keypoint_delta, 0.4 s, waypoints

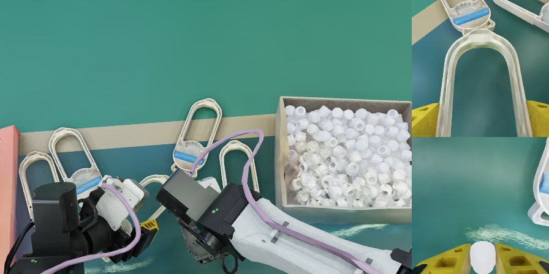R 13 758 171, -6 99 12, 94 2 34, 19. L -126 742 220, 51 65 56, 75 -1 -66, 68. Camera 806, 0 90 45, 100 0 0

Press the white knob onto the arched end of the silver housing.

R483485575536501519513499481 L500500500490500509510499492
